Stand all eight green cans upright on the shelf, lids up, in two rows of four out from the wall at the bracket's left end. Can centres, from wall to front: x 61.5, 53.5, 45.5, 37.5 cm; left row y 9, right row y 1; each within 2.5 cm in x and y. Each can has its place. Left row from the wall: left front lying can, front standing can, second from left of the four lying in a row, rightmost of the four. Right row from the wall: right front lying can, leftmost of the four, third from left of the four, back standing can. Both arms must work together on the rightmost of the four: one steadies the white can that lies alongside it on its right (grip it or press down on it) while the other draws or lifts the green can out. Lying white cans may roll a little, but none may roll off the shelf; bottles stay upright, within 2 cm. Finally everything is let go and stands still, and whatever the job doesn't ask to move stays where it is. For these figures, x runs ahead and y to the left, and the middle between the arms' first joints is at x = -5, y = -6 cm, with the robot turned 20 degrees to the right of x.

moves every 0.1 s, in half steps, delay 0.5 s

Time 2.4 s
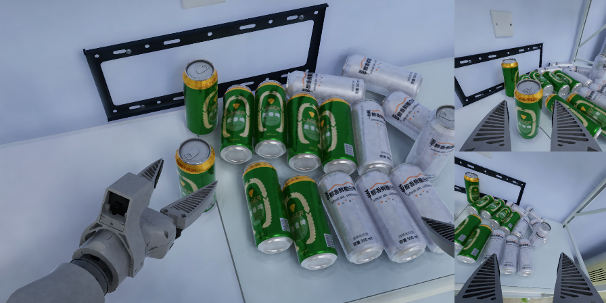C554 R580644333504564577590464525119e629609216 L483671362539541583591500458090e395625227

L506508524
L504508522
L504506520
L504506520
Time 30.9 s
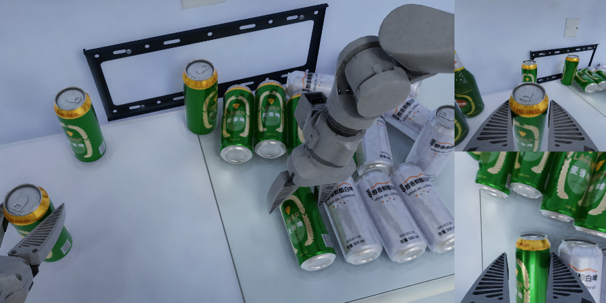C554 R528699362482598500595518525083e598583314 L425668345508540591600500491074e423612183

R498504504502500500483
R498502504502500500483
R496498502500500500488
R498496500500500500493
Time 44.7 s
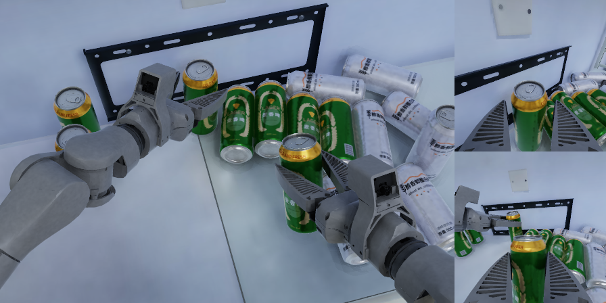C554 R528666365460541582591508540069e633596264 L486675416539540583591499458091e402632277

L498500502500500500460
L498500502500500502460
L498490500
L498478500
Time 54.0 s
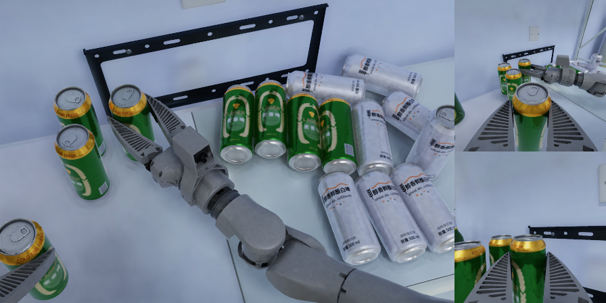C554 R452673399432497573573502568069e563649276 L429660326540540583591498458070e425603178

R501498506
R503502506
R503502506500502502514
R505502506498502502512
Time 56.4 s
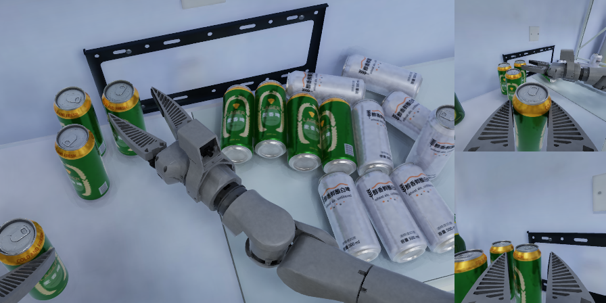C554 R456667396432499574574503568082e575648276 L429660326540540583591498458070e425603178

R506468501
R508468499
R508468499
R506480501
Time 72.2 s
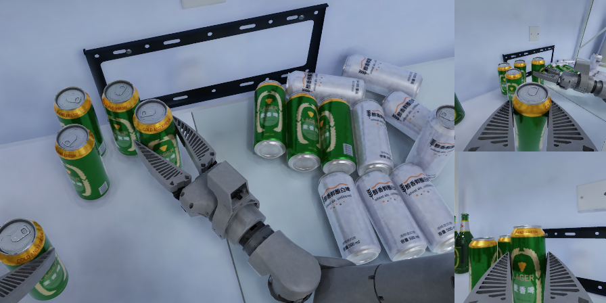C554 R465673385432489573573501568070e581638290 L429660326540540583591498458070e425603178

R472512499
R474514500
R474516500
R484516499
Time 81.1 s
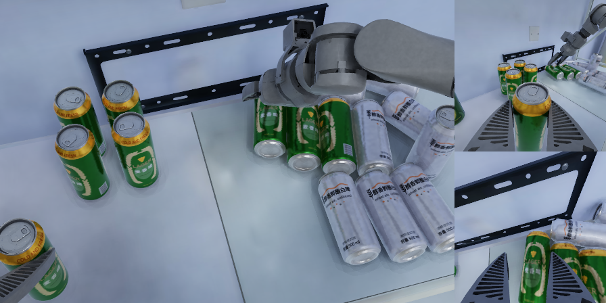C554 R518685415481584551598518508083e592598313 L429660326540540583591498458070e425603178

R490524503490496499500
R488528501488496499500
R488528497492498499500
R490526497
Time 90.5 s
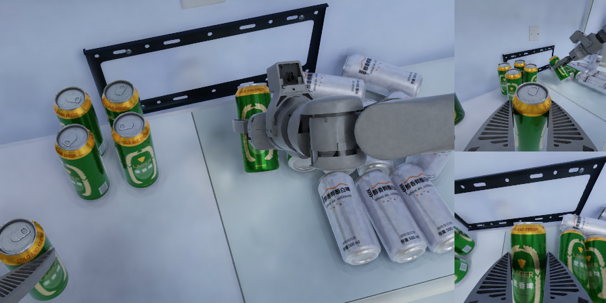C554 R509679400475569568596509527069e603586310 L429660326540540583591498458070e425603178

R391422401532456523490e492496505
R401426378526454524490e492496505
R416436367518456522490e494494505
R434444371514460521490e494494505
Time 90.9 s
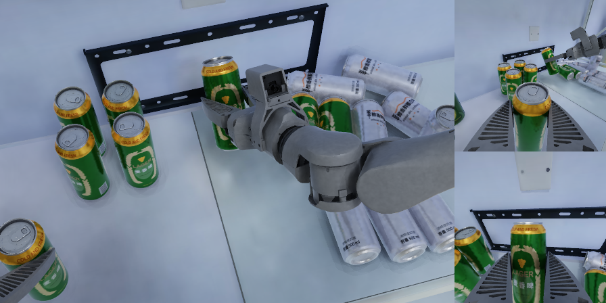C554 R491665400451541577586507550069e602586311 L429660326540540583591498458070e425603178

R454456386510466517490e494496503
R470468410505476514490e496498502
R485482445503486508490e498498502
R496496476500494502490e500498500
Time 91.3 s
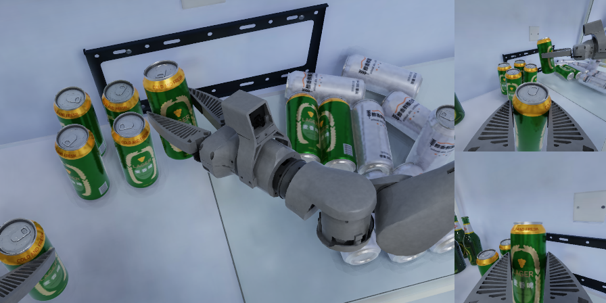C554 R471650377424517563565507576069e601585312 L429660326540540583591498458070e425603178

R501504492
R502506496
R502508498
R502508498
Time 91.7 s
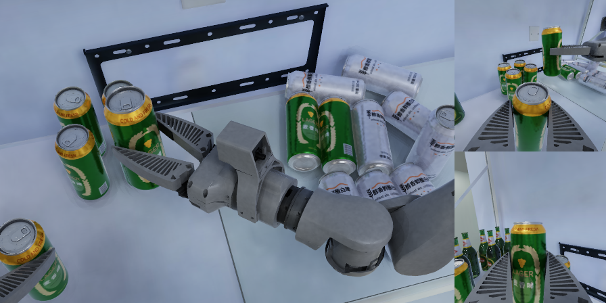C554 R464642359413506549549508587069e600584312 L429660326540540583591498458070e425603178

R502508498
R502506498
R502504498
hold
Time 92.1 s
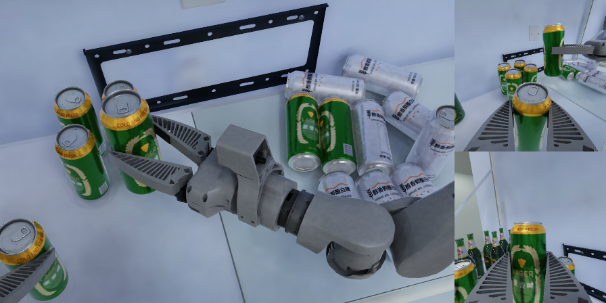C554 R463641359413505548549508587069e600584312 L429660326540540583591498458070e425603178

hold
R496506500e496508500
R486522503502498500490e488528503
R472542506506498501490e474556504
R456560506508498503490e460584502
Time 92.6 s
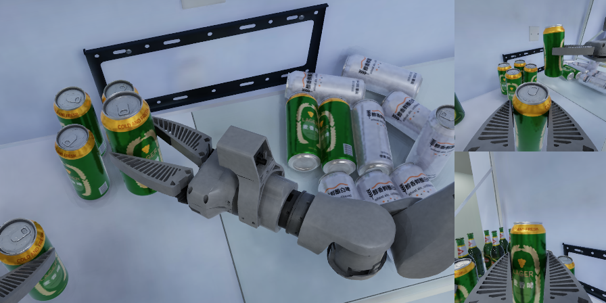C554 R464642358413506548549508587069e600585312 L429660326540540583591498458070e425603178

R446572503509498505490e449604495
R439578495509500507490e442618483
R435580488507500509490e437624471
R434578484505502510490e434622458
R438570479505504510490e435614448
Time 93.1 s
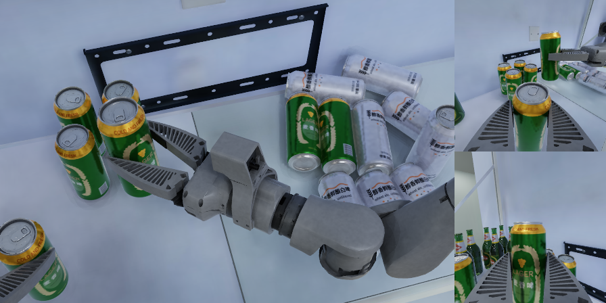C554 R459649360412504547547504588069e595594312 L429660326540540583591498458070e425603178

R448564477503506508490e439600443
R458554478501506508490e447582445
R468540483501506506490e458562452
R479520486500504504490e473538466
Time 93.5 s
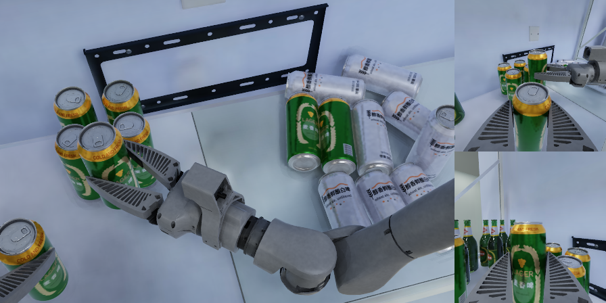C554 R448664360412496548548500588069e585615307 L429660326540540583591498458070e425603178

R491508491e489516485
hold
hold
hold
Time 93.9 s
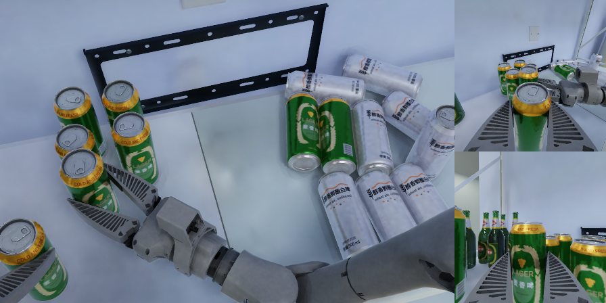C554 R439675357414492551551500586069e575630299 L429660326540540583591498458070e425603178

hold
hold
hold
hold
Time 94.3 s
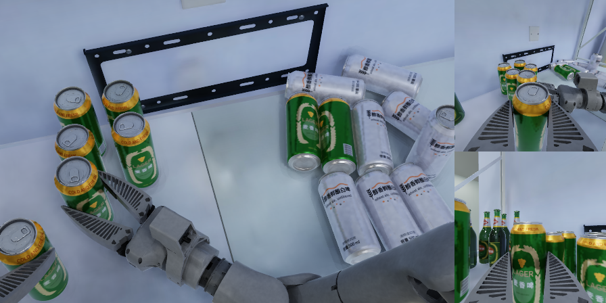C554 R438676356415491551552500586069e572634296 L429660326540540583591498458070e425603178

R496506504
R493514507
R489516507498500500490
R489514507
R492512505
R498510502
R500506502
R500506504
R498502504498502500514
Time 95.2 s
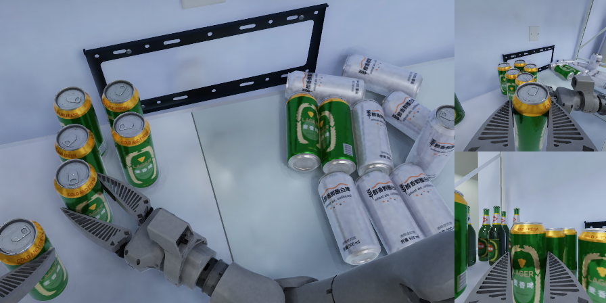C554 R436679357414492551551500586069e570637294 L429660326540540583591498458070e425603178

R498498502498502500512
R498498502500500500509
R500502504
R500502504
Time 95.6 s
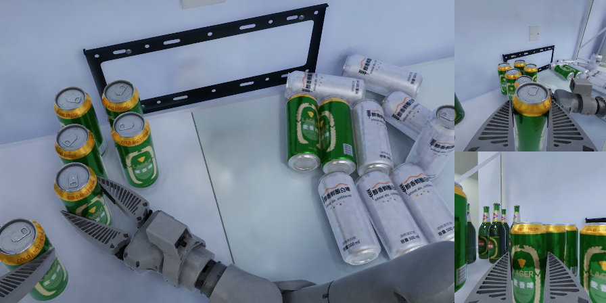C554 R436682357414492551551500586069e569638292 L429660326540540583591498458070e425603178

hold
R508496495498500498500
R517490490
R525488490499500494500
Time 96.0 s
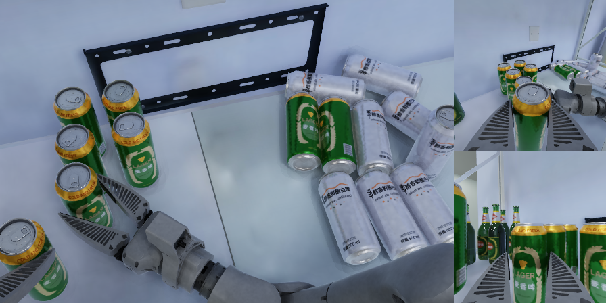C554 R436681357415492552552501586079e569638291 L429660326540540583591498458070e425603178

R525490492499500494500
R525488490499500494500
R525488490
R525488490499498494500
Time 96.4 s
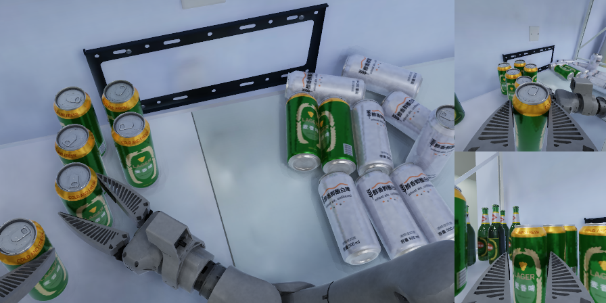C554 R437680356415492552552502585079e571637293 L429660326540540583591498458070e425603178

R525488490499498494500
R525486492502500496505
R523486492502500498505
R516494497
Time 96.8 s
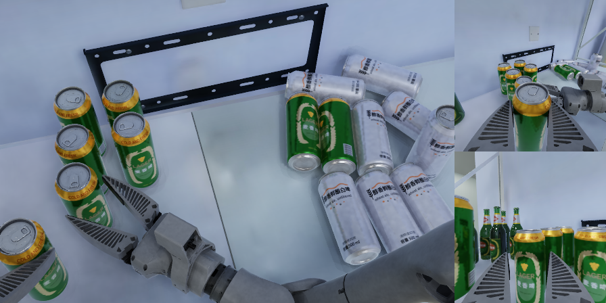C554 R442677353415495552552502585079e577631298 L429660326540540583591498458070e425603178

R508500501
R504506500
R502506498
R502506500
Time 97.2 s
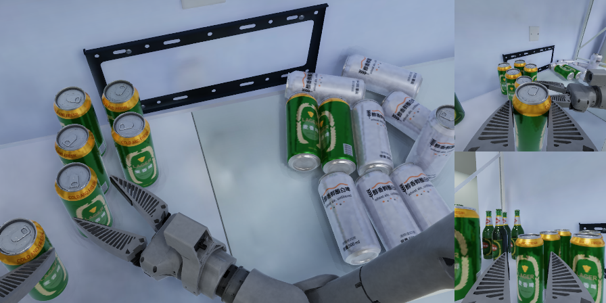C554 R446673351415496552552502585082e581626301 L429660326540540583591498458070e425603178

R502504500
hold
hold
hold
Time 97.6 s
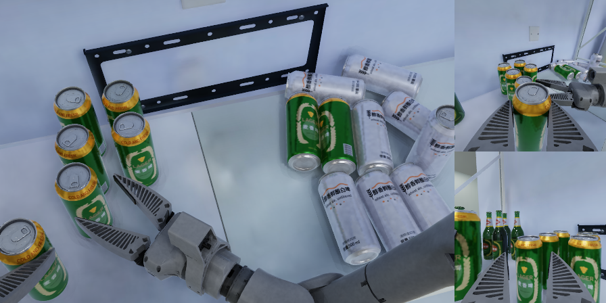C554 R447673351415497552552501586082e582625302 L429660326540540583591498458070e425603178

hold
R509502507500500496500e510488505
R532504523499496488500e534460517
R562504543496494478500e561424529
R590492562494494472500e583394529
R604472561492494473500e594374520
R605452549488496477500e593370504
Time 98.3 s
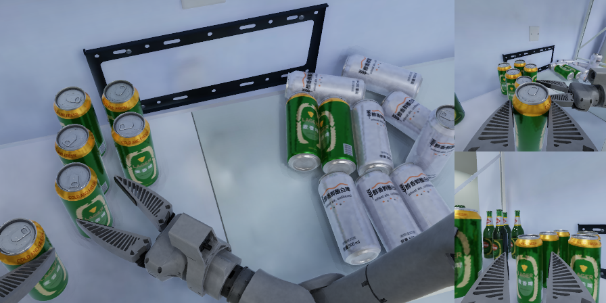C554 R447674351414498552552500586082e585622303 L429660326540540583591498458070e425603178

R589436532487496485500e583380489
R566434516487498491500e564404480
R539450509492500497500e541440482
R516472505e517474490
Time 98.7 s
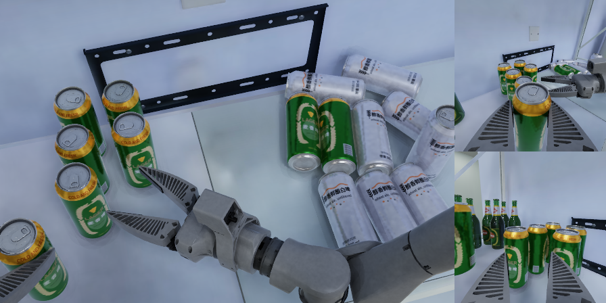C554 R462675358412516546546497589082e597607306 L429660326540540583591498458070e425603178

R504492504
hold
hold
hold
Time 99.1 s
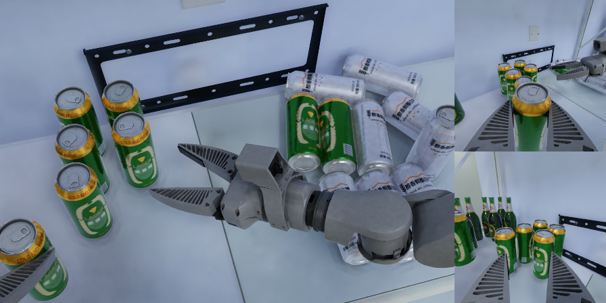C554 R476664361413526542543501590082e610589305 L429660326540540583591498458070e425603178

R503504514498504498500e500498500
R517512553497514494500e498502500
R538516605495528490500e498506500
R568528649493542487500e498510500
R597540666486552483500e496512500
R623546664478558482500e496514500
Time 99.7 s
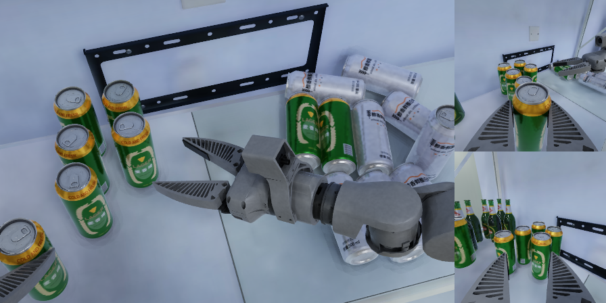C554 R477664362414527542544501590082e611587304 L429660326540540583591498458070e425603178

R641546644472560482500e498514500
R651550611467560485500e498514498
R647550571461556487500e498512500
R631546530457548492500e500510498
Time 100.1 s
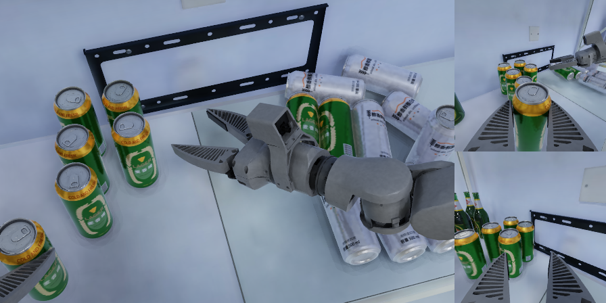C554 R489668390431537562567501574082e611588304 L429660326540540583591498458070e425603178

R606536497456540498500e500508498
R580526473458532502500e502508498
R555514461462522503500e502506498
R534506457468514503500e500506498
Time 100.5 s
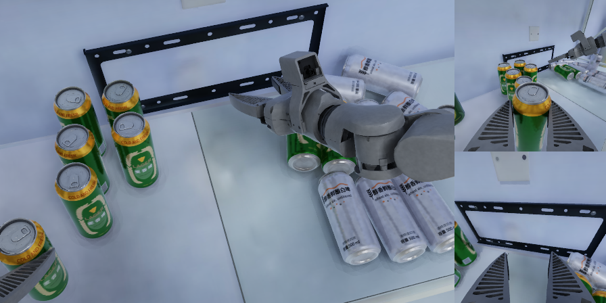C554 R517676414465559573592506539082e610590305 L429660326540540583591498458070e425603178

R521502462476510504500e500504498
R510504475484506503500e502504498
R505502491494502501500e500504500
R502502498
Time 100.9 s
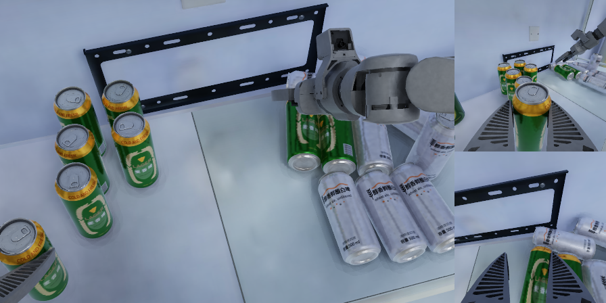C554 R533680411480578559598514514082e610590305 L429660326540540583591498458070e425603178

hold
hold
hold
R496512500494500501500
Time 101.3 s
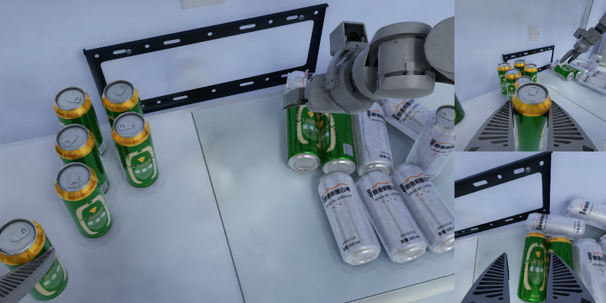C554 R536679406481584551598517508082e610591305 L429660326540540583591498458070e425603178

R494522505490498501500
R489524507488498501500
R486524505488498499500
R486526503488498499500
R486526503488498499500
R488530501488498499500
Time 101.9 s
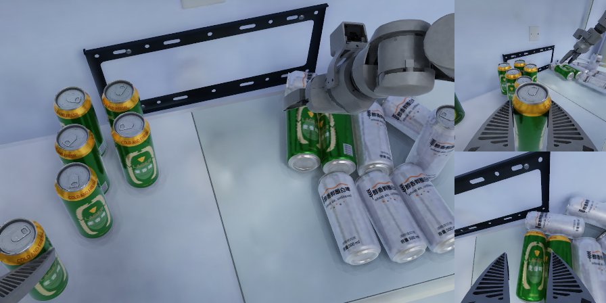C554 R536681406481586548598517508082e607591306 L429660326540540583591498458070e425603178

R488530501488498499500
R490530501488498499500
R488530501488498499500
R488530501488498499500
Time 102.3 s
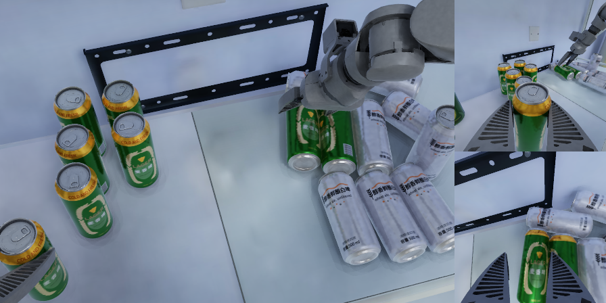C554 R534685408481589541598517508082e600592311 L429660326540540583591498458070e425603178

R486530501488498499500
R486528497492498501500
R490526497
R494524497
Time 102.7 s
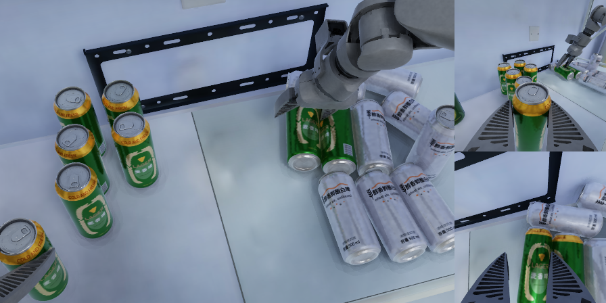C554 R533690409481592533598517508082e591593315 L429660326540540583591498458070e425603178

R496522496
R496520498
R498516500
R498512502
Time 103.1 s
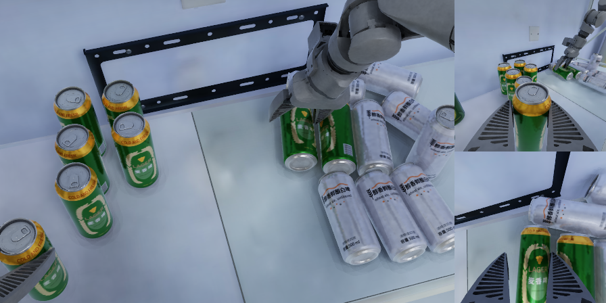C554 R531695410480594528598518508083e582595317 L429660326540540583591498458070e425603178

R498510502
R500508502
R500506502
R500506504
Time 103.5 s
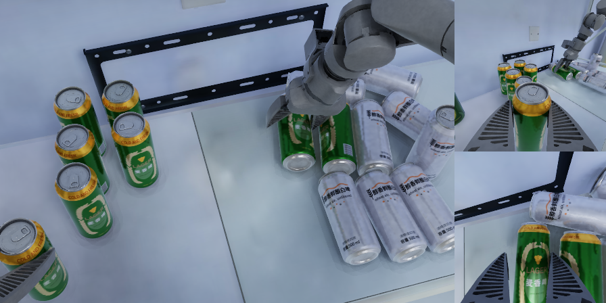C554 R530698409481594528598518508083e581597317 L429660326540540583591498458070e425603178

R500504504
R502504502500500498492
R502502502500500498492
R500498500500500500484
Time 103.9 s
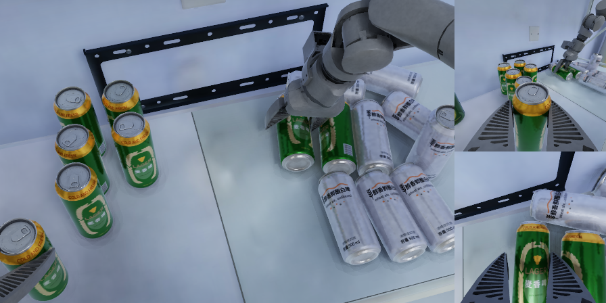C554 R529699409480594528598518508083e580597317 L429660326540540583591498458070e425603178

R500496498500500500487
R500490500500500500484
R500486500500500500492
R499488490498500500492
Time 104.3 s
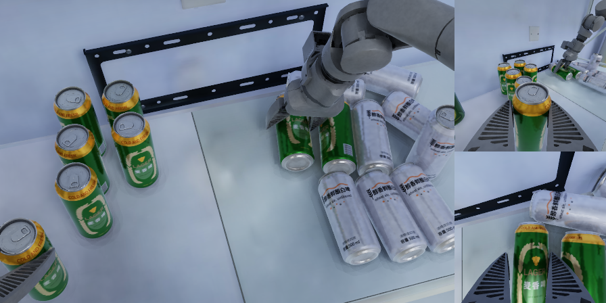C554 R530699409481594528598517508075e579597317 L429660326540540583591498458070e425603178

R498488480494500501492
R496488476492500501490
R496490476492498501490
R496490478492498501490
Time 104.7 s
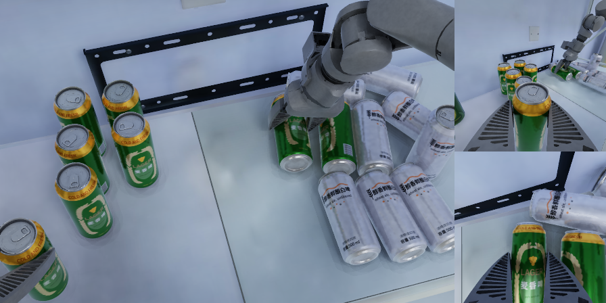C554 R530699409481594528598517508069e580597317 L429660326540540583591498458070e425603178

R496490476492498501490
R496490474492498499490
R496492474492500499490
R496492474494500501490
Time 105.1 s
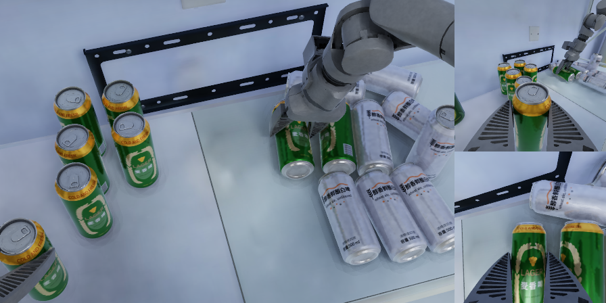C554 R530699403482596523598517508069e581596317 L429660326540540583591498458070e425603178

R496492474494498501490
R496492476492498501490
R496492476492498501490
R498492474492498499490
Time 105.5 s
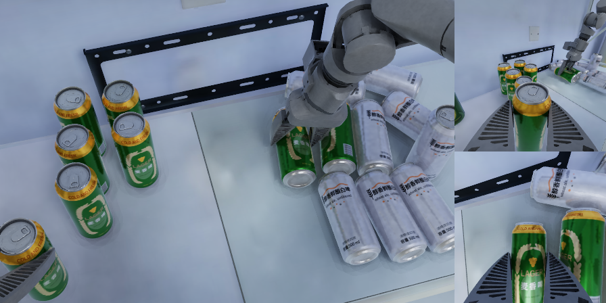C554 R530699398482597517598517508069e581596317 L429660326540540583591498458070e425603178

R497492472492498499490
R498494474492500499490
R500494474492500501490
R499494472492498501490
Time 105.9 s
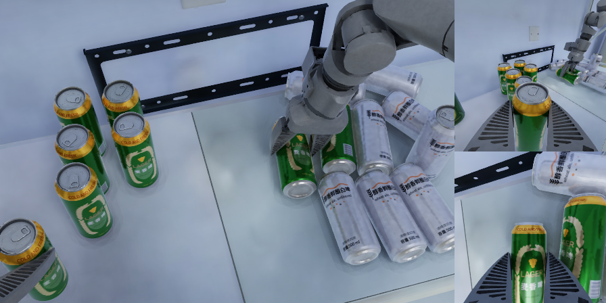C554 R530699392482598511598517508069e581596317 L429660326540540583591498458070e425603178

R499496472492498499490
R499496472492498499490
R499496472492498499490
R501484484
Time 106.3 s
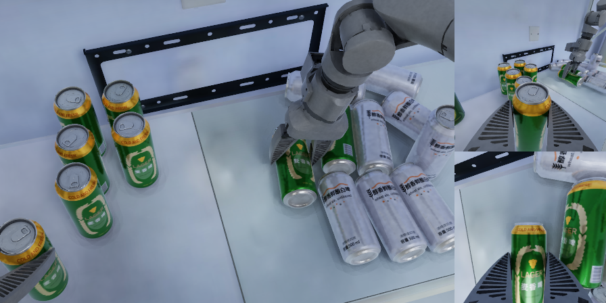C554 R529699386482598506598518508069e581596317 L429660326540540583591498458070e425603178

R500470496
R498462504512500501490
R499460508526500502490
R501458512533502505490e611452464
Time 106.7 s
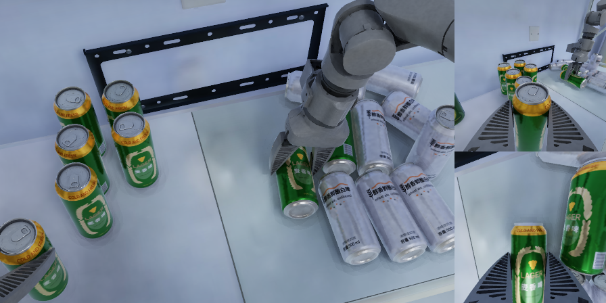C554 R529699380482598500598518508069e582595317 L429660326540540583591498458070e425603178

R503454516533502505490e593458462
R506454518532502503490
R503456516532502503490
R503458512532502503490
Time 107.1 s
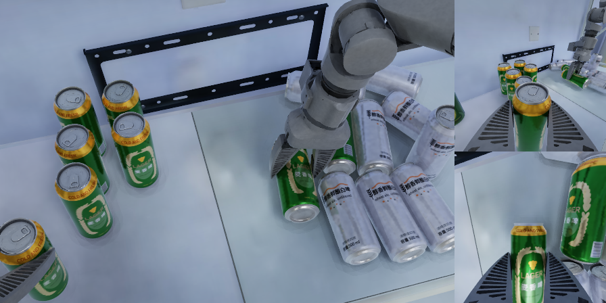C554 R529695378483598505598516510069e590592315 L429660326540540583591498458070e425603178

R503458510530502503490
R503462510530502503490e545488460
R503464510530502503490e541490460
R497454514533502505490
